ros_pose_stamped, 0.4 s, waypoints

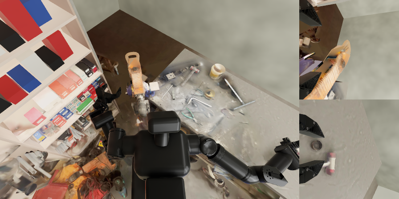R 65 -954 66, 21 -72 -66, -96 -28 0, 56. L 480 322 220, 92 -29 -28, -30 -96 1, 103. Camera -158 48 1218, 46 1 -89, 0 -100 -1
right_pose: {position: {x: 0.0646, y: -0.9535, z: 0.0655}, orientation: {x: 0.730, y: -0.548, z: 0.328, w: 0.245}}
right_gripper: {position: 0.0562}
left_pose: {position: {x: 0.4804, y: 0.3217, z: 0.2199}, orientation: {x: 0.791, y: -0.115, z: 0.593, w: 0.095}}
left_gripper: {position: 0.1030}

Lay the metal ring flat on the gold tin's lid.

right_pose: {position: {x: 0.0817, y: -0.9638, z: 0.0682}, orientation: {x: 0.738, y: -0.556, z: 0.307, w: 0.229}}
right_gripper: {position: 0.0564}
